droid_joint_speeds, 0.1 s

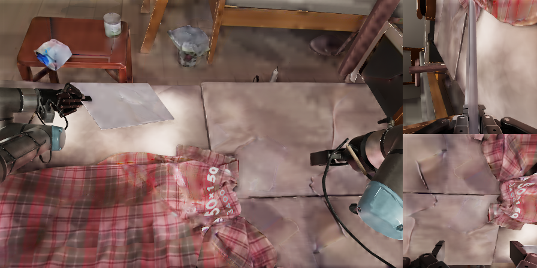R joints 46 -126 111 -95 -71 -42, 376 -422 417, 47 1 -88, -3 100 0, 87. L joints 84 -40 80 -181 -139 -58, 814 208 151, 43 -80 -42, -20 37 -91, 14. Camera -7 1 993, 62 -17 -77, -10 -99 13

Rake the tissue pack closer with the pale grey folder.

[0.00, 0.00, 0.00, 0.00, 0.00, 0.00, 0.00, -0.04, -0.05, -0.02, 0.26, 0.12, 0.14, 1.00]
